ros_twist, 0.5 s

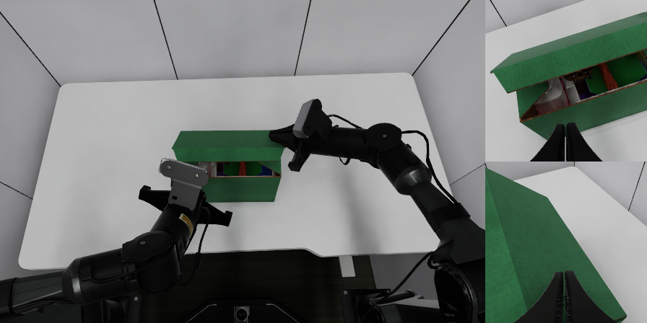R 345 -78 270, 37 80 -48, 91 -42 0, 0. L 222 84 291, 72 -12 -68, -28 -95 -13, 0. Camera 1 -1 880, 42 -1 -91, -1 -100 0

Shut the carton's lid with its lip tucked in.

right_twist: {linear: {x: 0.013, y: 0.010, z: 0.019}, angular: {x: -0.01, y: 0.03, z: -0.02}}
right_gripper: {position: 0.000}
left_twist: {linear: {x: 0.000, y: 0.000, z: 0.000}, angular: {x: 0.00, y: 0.00, z: 0.00}}
left_gripper: {position: 0.000}
